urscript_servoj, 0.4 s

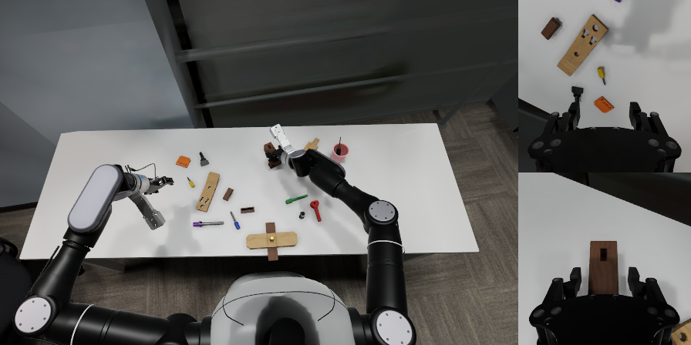R joints 77 16 -99 -53 97 25 -13, 676 -41 76, 64 31 -70, 43 -90 -1, 51. L joints -131 72 127 -97 9 -45 -62, 460 364 243, 33 -16 -93, -33 91 -27, 53. Camera 59 29 1159, 43 0 -90, -5 -100 -2
servoj([1.3492, 0.2818, -1.7213, -0.9250, 1.6855, 0.4290, -0.2261]) # right
rq_move(60) # right
servoj([-2.2874, 1.2608, 2.2193, -1.6850, 0.1545, -0.7782, -1.0740]) # left
rq_move(52) # left

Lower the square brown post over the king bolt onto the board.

servoj([1.3382, 0.2496, -1.7268, -0.8753, 1.6825, 0.4299, -0.2171]) # right
rq_move(56) # right
servoj([-2.2889, 1.2622, 2.2189, -1.6827, 0.1557, -0.7773, -1.0744]) # left
rq_move(48) # left
